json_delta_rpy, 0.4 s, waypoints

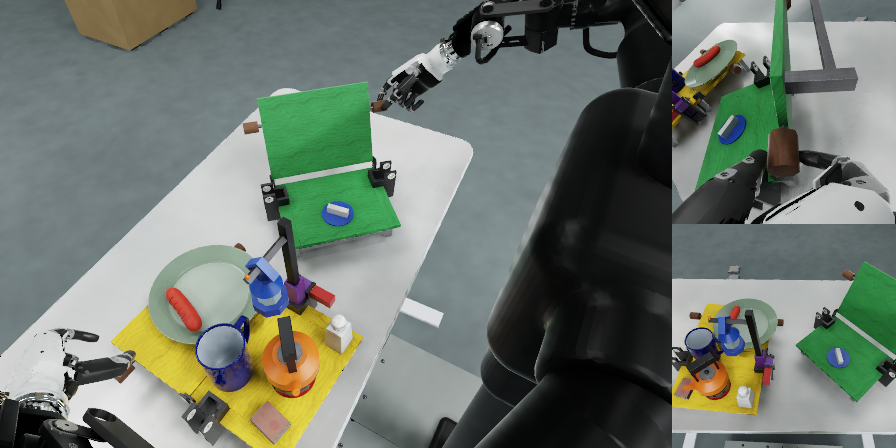R 442 -342 126, 41 77 -49, 64 -62 -45, 23, tips -17 120 199, -18 162 215, -29 117 165, -49 121 160, -70 124 156. L 472 338 180, 8 -71 -70, 99 13 -2, 48, tips 19 96 206, 20 174 209, 30 114 157, 51 119 153, 72 124 149. Camera 112 398 697, 33 -55 -77, -86 -51 0

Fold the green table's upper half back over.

{"right": {"position": {"x": -11.7, "y": 12.0, "z": 7.9}, "rotation": {"roll": 0.6, "pitch": 0.6, "yaw": -0.2}, "grip": 0.01, "index": {"index_x": 0.0, "index_y": -0.1, "index_z": 0.0}}, "left": {"position": {"x": 0.1, "y": 0.0, "z": 0.3}, "grip": 0.54, "thumb": {"thumb_x": 0.1, "thumb_y": 0.5, "thumb_z": 0.0}, "index": {"index_x": 0.1, "index_y": -0.4, "index_z": 0.1}, "ring": {"ring_x": 0.0, "ring_y": 0.0, "ring_z": -0.1}}}
